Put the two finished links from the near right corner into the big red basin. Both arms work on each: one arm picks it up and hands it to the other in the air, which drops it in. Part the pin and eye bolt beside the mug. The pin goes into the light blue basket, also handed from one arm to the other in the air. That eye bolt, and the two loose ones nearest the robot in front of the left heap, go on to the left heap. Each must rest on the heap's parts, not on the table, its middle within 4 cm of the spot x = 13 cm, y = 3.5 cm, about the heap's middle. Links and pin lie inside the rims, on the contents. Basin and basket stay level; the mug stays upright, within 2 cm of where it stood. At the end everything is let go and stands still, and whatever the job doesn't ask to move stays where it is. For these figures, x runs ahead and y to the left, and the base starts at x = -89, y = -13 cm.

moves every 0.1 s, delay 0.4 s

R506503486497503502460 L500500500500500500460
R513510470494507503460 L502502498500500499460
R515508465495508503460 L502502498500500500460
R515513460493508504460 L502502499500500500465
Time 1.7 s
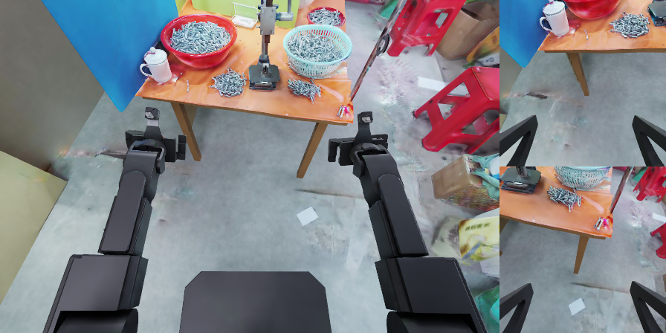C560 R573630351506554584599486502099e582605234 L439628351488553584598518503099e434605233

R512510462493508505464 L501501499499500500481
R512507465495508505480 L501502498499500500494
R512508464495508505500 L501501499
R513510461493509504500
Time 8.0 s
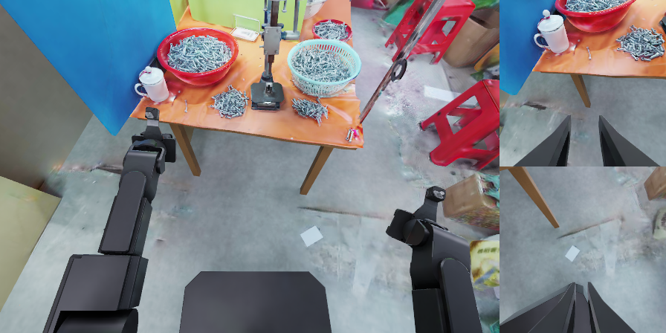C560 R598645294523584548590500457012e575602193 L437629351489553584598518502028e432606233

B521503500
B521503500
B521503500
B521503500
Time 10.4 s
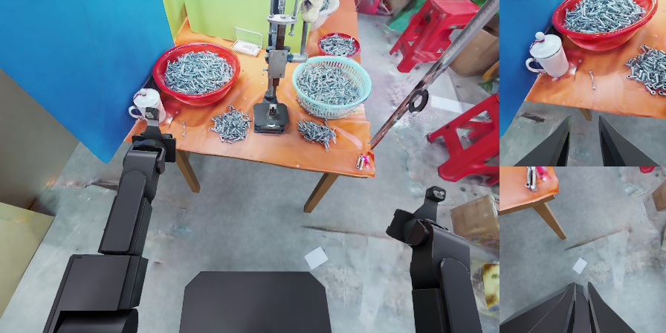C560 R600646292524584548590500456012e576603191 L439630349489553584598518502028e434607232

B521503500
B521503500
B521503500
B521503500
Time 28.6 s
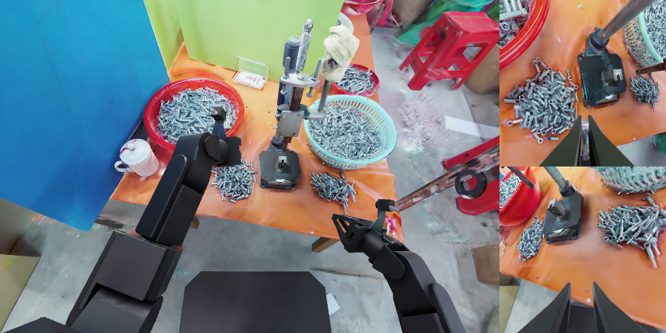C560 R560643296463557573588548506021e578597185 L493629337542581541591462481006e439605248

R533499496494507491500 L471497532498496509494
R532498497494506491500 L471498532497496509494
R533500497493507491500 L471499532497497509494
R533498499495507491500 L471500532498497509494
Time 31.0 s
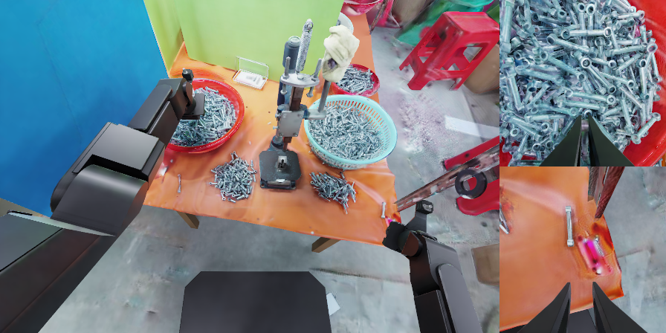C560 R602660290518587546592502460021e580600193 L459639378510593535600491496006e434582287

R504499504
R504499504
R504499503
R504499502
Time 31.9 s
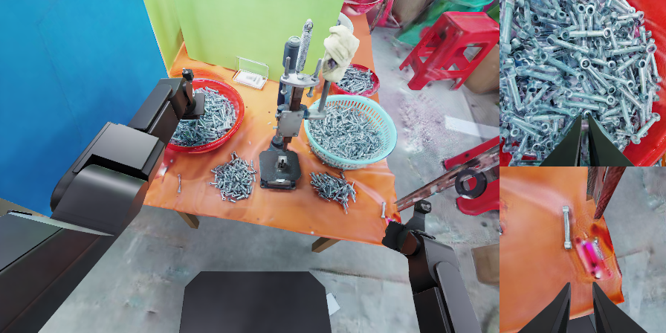C560 R603662291519587546592501461021e581600194 L459639379510593536600491496006e434582287

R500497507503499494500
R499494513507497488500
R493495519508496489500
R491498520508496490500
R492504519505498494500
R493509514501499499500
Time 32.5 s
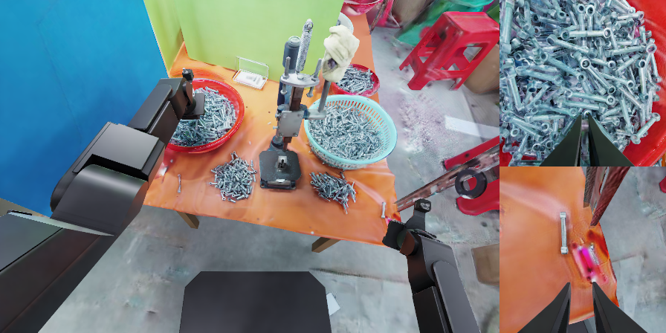C560 R605661293525584549593495462021e581600195 L459639379510593535600491496006e434582287

R495509511
R497506509501500500500
R498505508
R497505506
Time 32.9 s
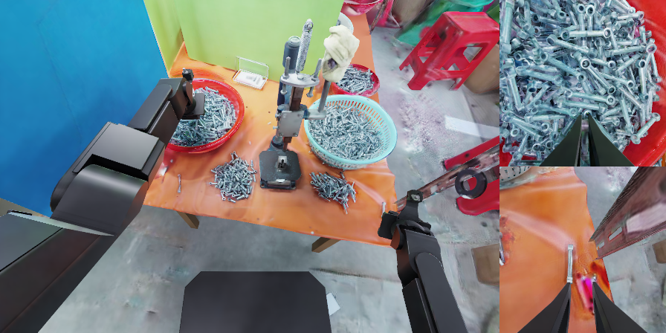C560 R606658301534574558593484466021e581602199 L459639379510593535600491496006e434582287

R498504506500500500500
R498504506
R498504506
R499503504500500500500
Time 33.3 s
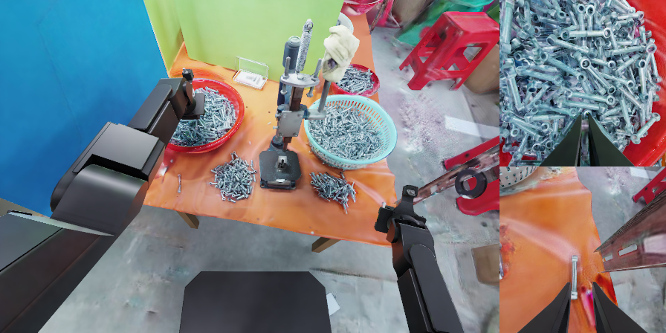C560 R606660305534573559593484467021e581603203 L459639379510593535600491496006e434582287

R499502501
R499502499
R499502498
R498502498
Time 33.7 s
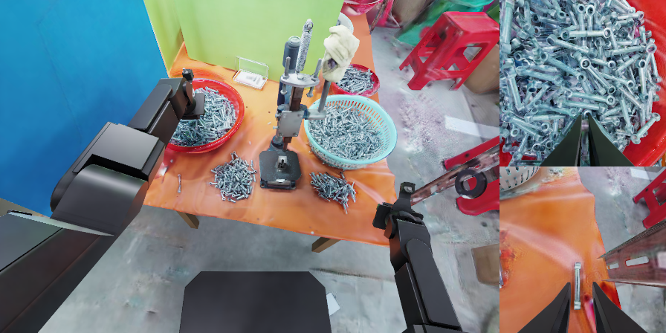C560 R606661307534573559593483467021e581604205 L459639379510593535600491496006e434582287

R498502498
R499502498
R499501498
R499501498
R499501499
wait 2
R499505498 L500500500500500500516
R499509497 L500501500500500500516
R499511496 L500501500500500500513
R499509497
R498508499
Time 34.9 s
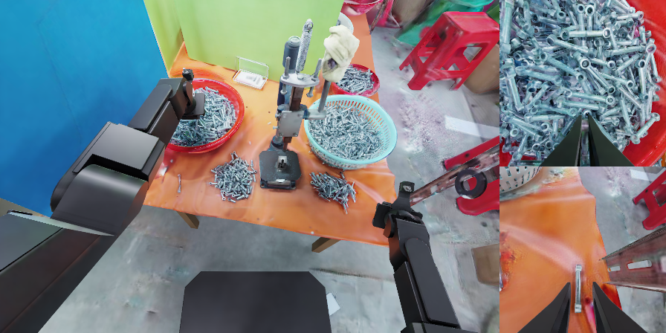C560 R606661308535572560593483467021e581604206 L459639379510593535600491496007e434582287

R497508500
R497506501
R496504502
R496503504
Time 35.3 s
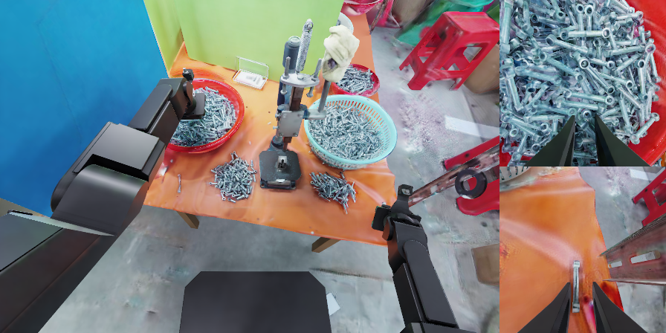C560 R607664307535572560593482467021e581604206 L459639379510593536600491496020e434582287

R496504504
R496504504
R496503504
R496503504
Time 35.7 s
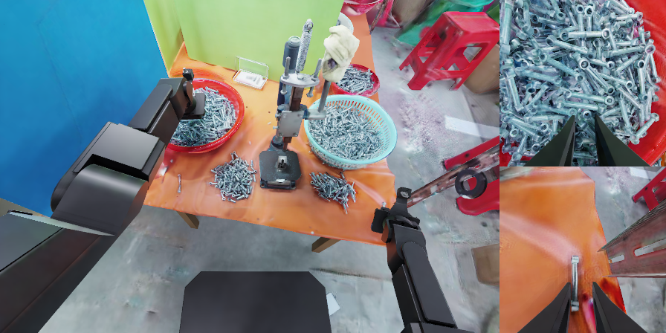C560 R607666306535573559593482467022e581604206 L459639379510593536600491496020e434582287

R496503503
R496503503
R496502503
R496503503
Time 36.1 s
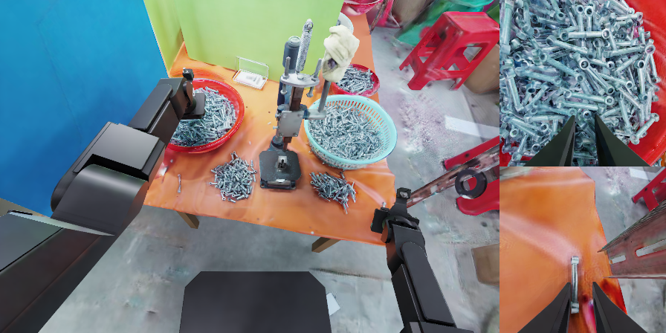C560 R607666306536572559593482467022e581604206 L459639379510593536600491496020e434582287

R496502503
R496502502
R496502502
R496502502
R498501501500500501488
R500499499500500501488
R501499499500501500484
R502498499501501500492
R501498500501500501494
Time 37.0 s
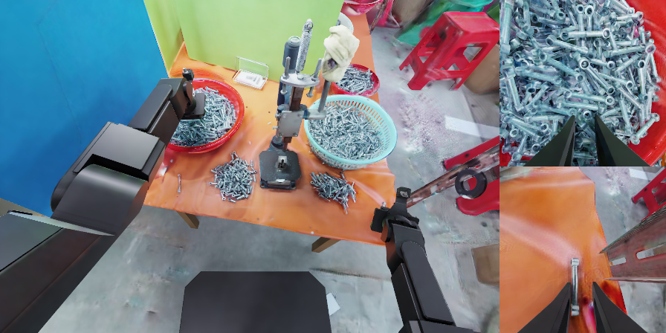C560 R607666307536572560592482467022e581604206 L459639379510593536600491496020e434582287

R501498499500500500494
R502498499500501500494
R493477498503498503494 L503484489500500500510
R482456497506494507494 L506469478500500499510
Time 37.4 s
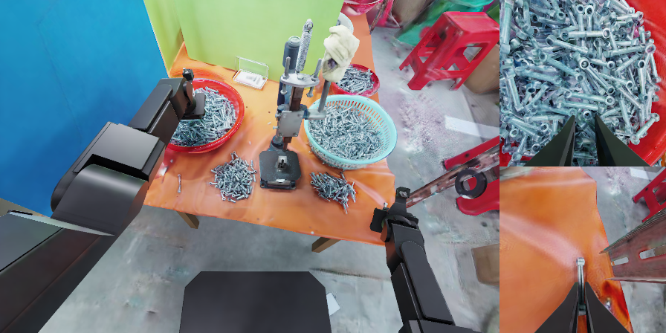C560 R607667307535572559593482467006e581604207 L459639379510593536600491496020e434582287

R476450499510493508494 L513469474505502496506
R477461498510493507494 L509486468505502495500
R478472500508494506494 L506496468503502495500
R475480499507494507494 L509497468503502494500
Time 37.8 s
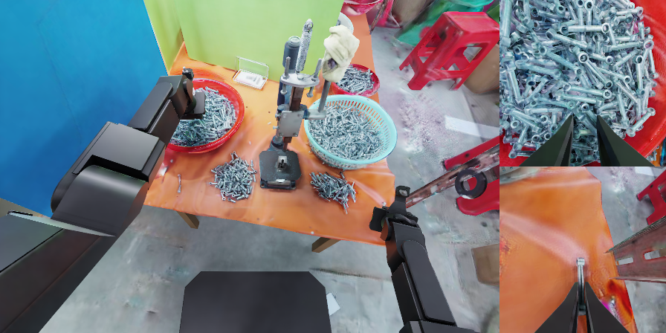C560 R604664307530573561594487469006e581604205 L461635376510594533599490496026e433583285

R467487499508493510494 L511496468504502493500
R469492499506494509494 L510499470504502493500
R467494498505493509494 L510502468503502493500
R463493500507492510494 L511500467503502493500
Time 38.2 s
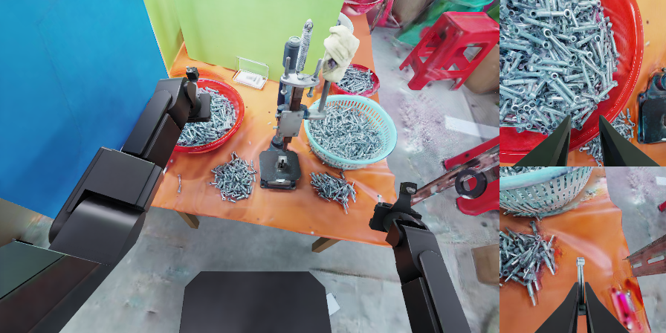C560 R594651307516569571597500478006e581601198 L469628366519591537598483492029e432591275

R467494498506493508494 L511499470503502494500
R466496497506494509494 L513500468503502493500
R463495498507493511494 L515499467503502492500
R466498496504493509494 L514500468502502493500e496509469
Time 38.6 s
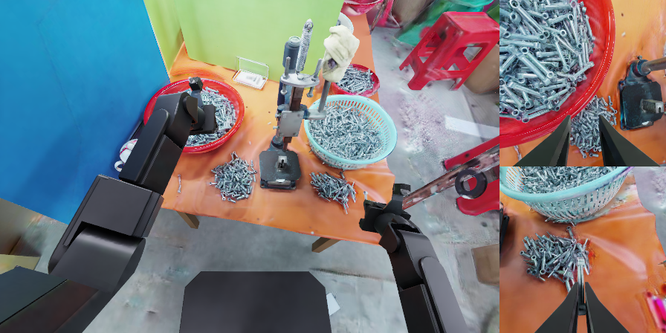C560 R582648308501563578598515488006e580601195 L475627356530587540595473487029e431597265

R467501495504493509494 L517501467502503492500e498509469
R465501495505493511494 L518498467504503492500
R468504495503494509494 L515501466502502493500
R467503496504494509494 L517502465501503493500
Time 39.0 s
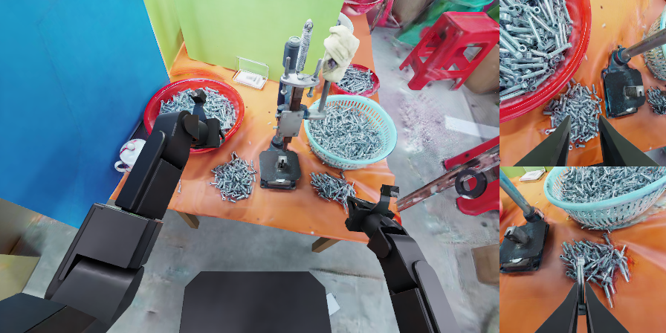C560 R569645310485553584596527500006e579601194 L481627345540582542592464483029e431601254

R463500498505493511494 L520497467503503492500
R467501498504493509494 L517498469503502493500
R467500499504493509494 L518500466502503492500
R465497502506493510494 L519499465502503491500
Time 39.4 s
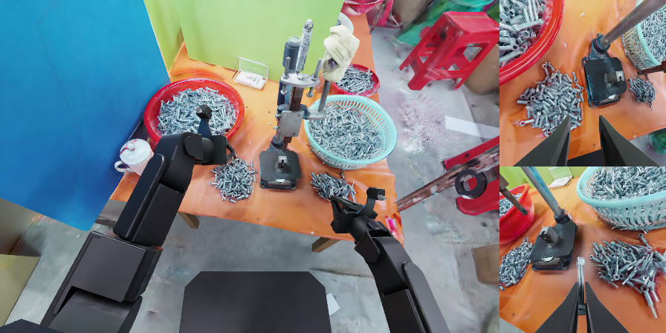C560 R557644310471543586592538511006e578601195 L488627335549576543587456478029e432604244

R468496504506494509494 L517500467502502493500
R466498503505493510494 L520503468502502493500
R464497502506492511494 L525504469502503492500
R469498503505494509495 L523505471500503493500
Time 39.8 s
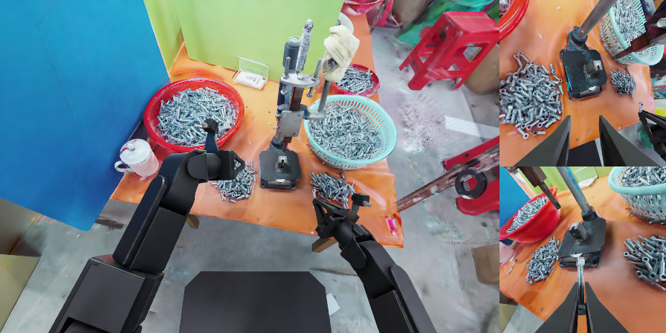C560 R545644308458532585584548524006e577602196 L496626325559567544581448472029e433606234

R468499503505494509494 L524514483499502496500
R467498502505493510494 L524518495
R468499502504493508495 L525523498498501499500
R481500502502496504495 L513516498
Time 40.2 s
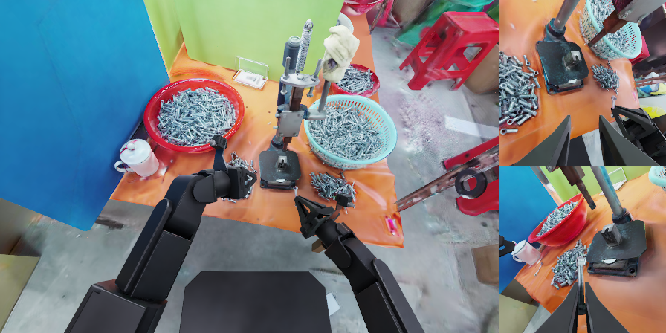C560 R532642309446518582574556536006e576604201 L504627315567559545574441468029e436607225

R491501501 L508513503
R497500500 L508511506
R497499501 L511511504
R497499501 L509509503
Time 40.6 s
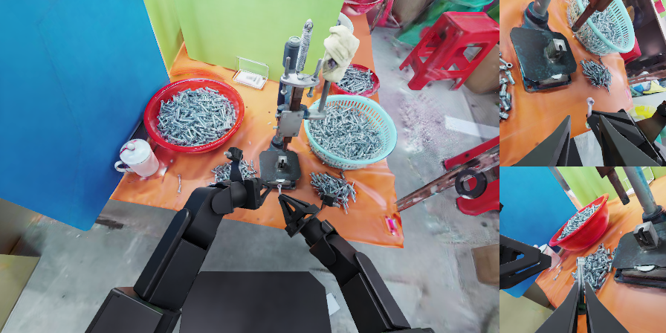C560 R521640310438505579564562546006e574606207 L513632312570556544570437467029e440608224

R497499501 L506509502
R498498501 L505507502
L505506502
L506506502
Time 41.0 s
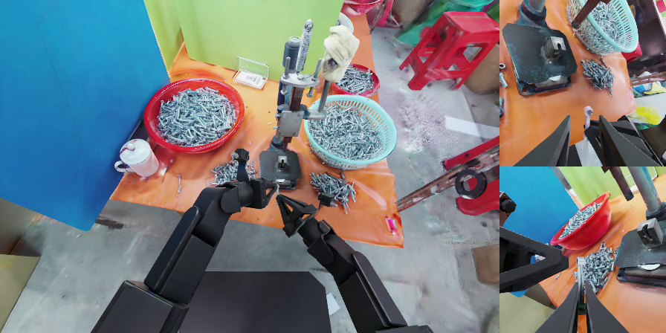C560 R520641310438505578563562546006e574606208 L516636314570556544571437467029e443608226

L506506502
L504504501
L501503500
hold
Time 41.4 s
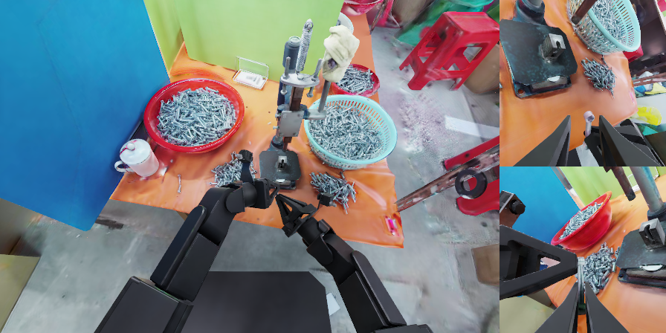C560 R520641310438505578563562546006e574606208 L519638315570556544571437467029e444608227

hold
hold
L500501501501501501471
L500500500501501501471
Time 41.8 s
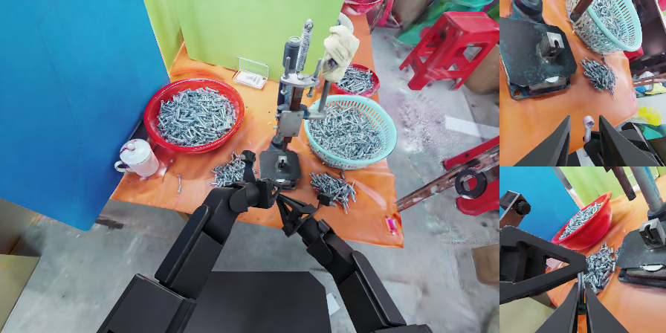C560 R520641310438505578563562546006e574606208 L520639315570556543571437467029e445609228

L499501500500500501485
L498501500500499501490
L498501500500500500490
L498500500500500500490
R500500500500500501517
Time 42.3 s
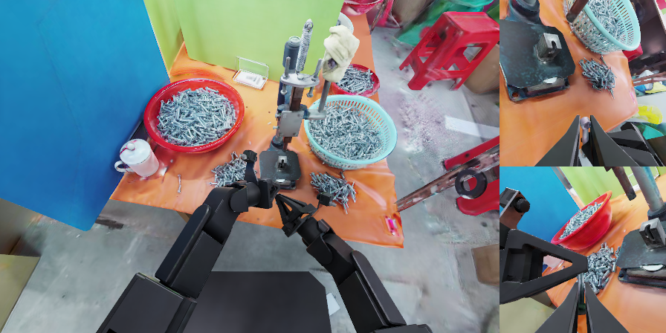C560 R520641310438505578563562546006e574606208 L521639315571556543570438466010e445609229

R500500500500500501517
R500500500500500500514
hold
hold
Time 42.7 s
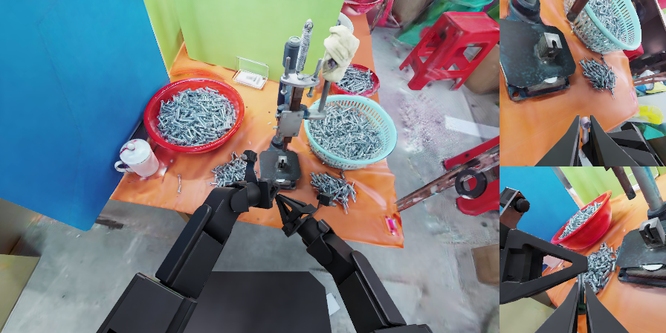C560 R520641310438505578563562546007e574606208 L521639315570556543571438466010e445609229

hold
hold
R506499495493499498500
R513498490486497496500
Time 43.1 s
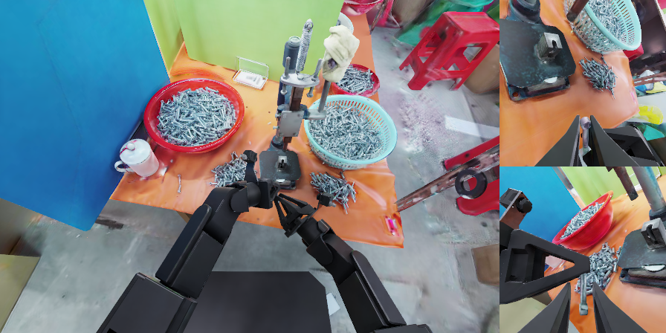C560 R520641310437505578563562547022e574606207 L521639315570556543571438466010e445609229

R517489490489498496500 L489491497499498504490
R520494487490499495500 L478481495497497508490
R521496489490498495500 L473469495499497508490
R519496493495499496500 L480479495501497505490
R519497493495499496500 L481489507500497505490
R519501489490499495500 L477497517497497508490
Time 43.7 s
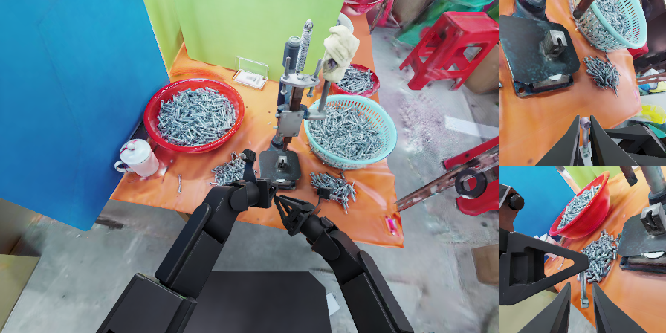C560 R520640308434520572563567539022e574605205 L518638315567561542574440469010e445609229

R522499488490499495500 L472494529498496509490
R518497491494499496500 L478490529501497506490
R518498492494499496500 L480494527500498506490
R519499490491498495500 L478503526497497508490
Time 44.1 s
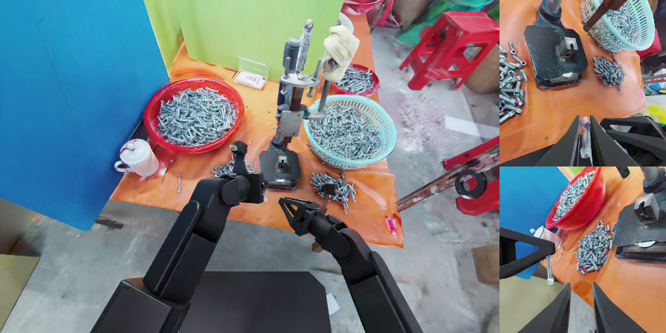C560 R523639306432531567564569533022e576604202 L511632315560568542580446473010e443608228

R522498489490498495500 L473501536498496510490
R519497492494499496500 L480498528499497506490
R518498491494499496500 L480500526498498506490
R518500488490499495500 L477504526496497508490
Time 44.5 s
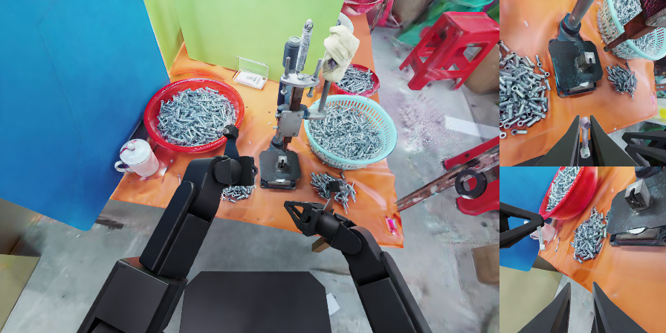C560 R526638303432541560566571526022e578603200 L504629324552574542585453477010e442607236

R521497489490499494500 L472500536498496510490
R517496492494499496500 L480498528499497507490
R513497495 L479501525498497507490
R511501496 L476504526496497508490
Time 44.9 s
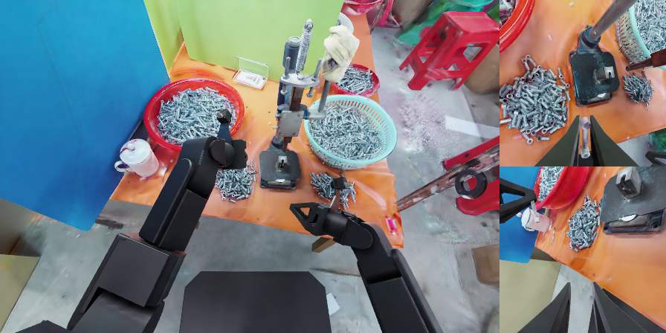C560 R530638300432551552568571519022e580603200 L497629334544580541590460481010e440605246

R510502496 L471500535497496509490
R511502496 L478498527499497507490
R511502496 L479501524498497507490
R508501497 L477504525496497508490
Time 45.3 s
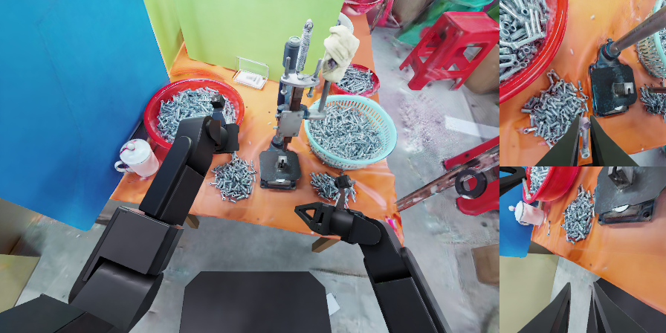C560 R532637299432556548569570515022e581602200 L490628345535585540594468485010e439602257

R503501498 L473501534497496509490
L479498527498497507490
L480506522497498506490e492483524
L477512524497498507490e492481525
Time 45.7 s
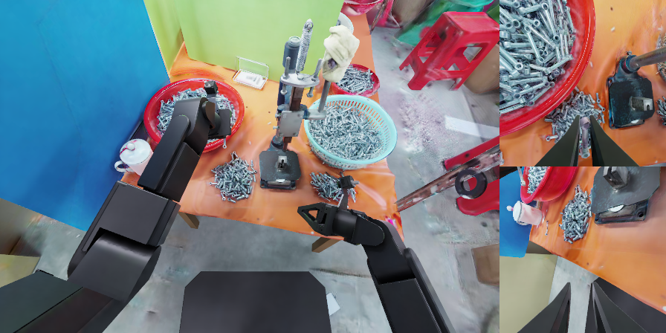C560 R534637298433557548570569515022e582602199 L483628355526588539597476489010e438598266

L472512529497497508490
L478507523498498506490
L485513515497499503490
L488518510
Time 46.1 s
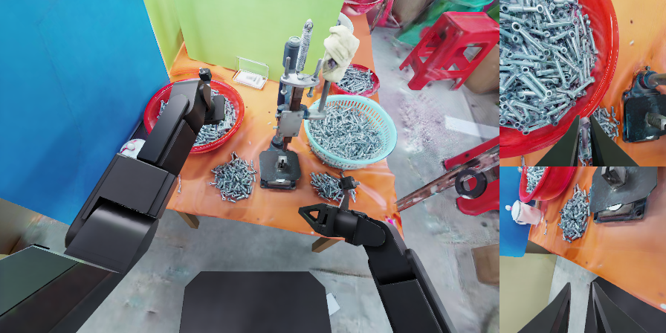C560 R534637298434558548571569515022e583601199 L476628366517591538599484493010e437592276

L488517509
L492512509
L493508508
L495506507
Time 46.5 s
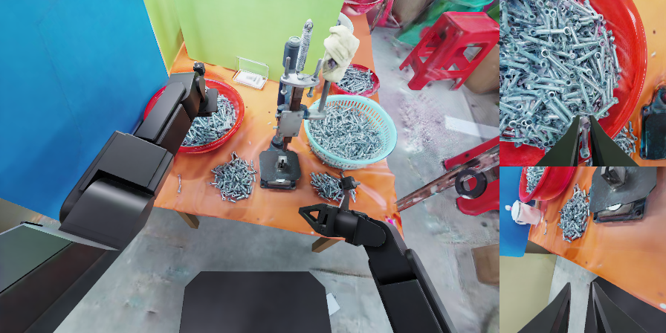C560 R535637298434558548571569515022e583601199 L470630374511592537599490495010e436586283

L496506506
L497505505
L498505505
L499505506
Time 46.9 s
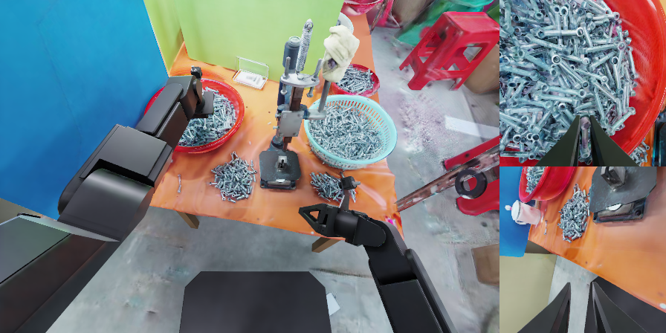C560 R535637298434558547571569515022e583601199 L466636377510593536600491496010e436583286

L500503505
L503500503
L505499501
L506498501
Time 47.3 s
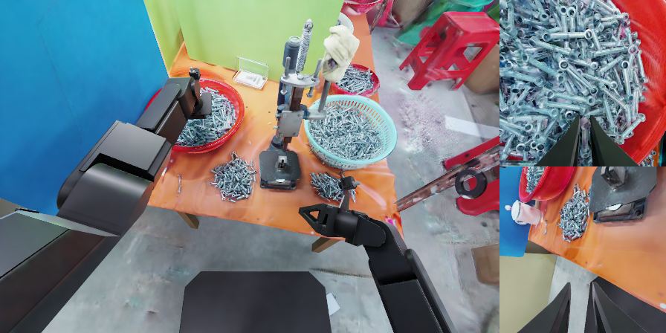C560 R535637298434558547571569515022e583601199 L464638379509593536600492496010e436582288

L506498501
L504498502
L502498502
hold
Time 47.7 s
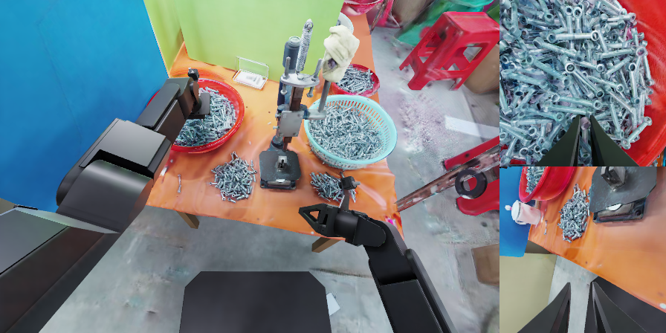C560 R535637298434558547571569515022e583601199 L463639379509593535600492496010e436581289

hold
hold
hold
L500501499500500500514
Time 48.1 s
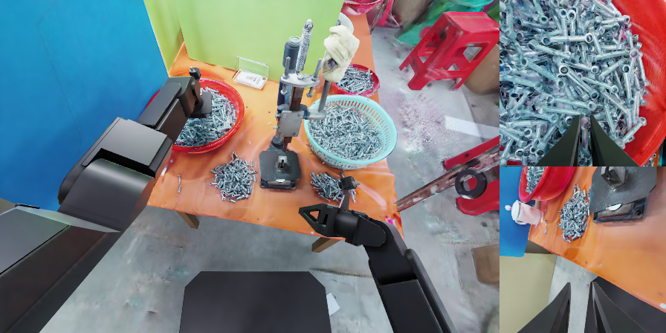C560 R535637298434558547571569515022e583601199 L464639380510593536600491496010e436581289

L500501499500500500512
L500501499500500500510
hold
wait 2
L501483485501500501500
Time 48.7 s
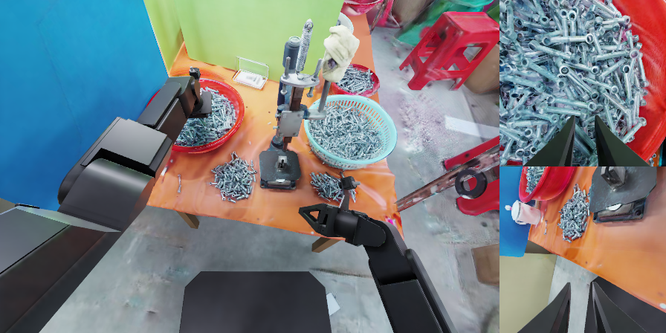C560 R535637298434558547571569515022e583601199 L464639380510593536600491496020e436581289

L501466470502499501500
L493472466508499502500
L479490466509497503500
L475501464508496503500
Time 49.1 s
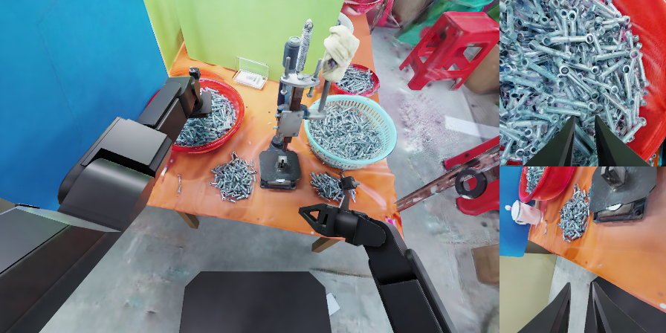C560 R535637298434558547571569515022e583601199 L464638379510593534600491497020e436582288

L483501475505498503500
L484501476505498503500
L480500474507496503500
L475504464508495504500
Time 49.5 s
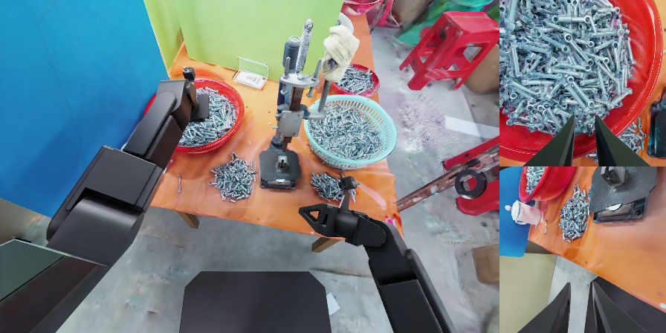C560 R535637298434558547571569515022e583601199 L463630367508591541600492500020e431590276

L481509470504497504500
L484505473504498503500
L479499474507496503500
L474502465507495504500
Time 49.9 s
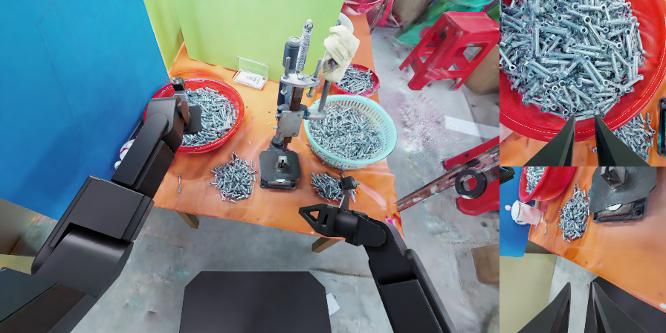C560 R535637298434558547571569515022e583601199 L459629360505587549600493503020e427595266

L481508470503497503500
L486511474505497503500
L484513476508496504500
L483522466506495504500
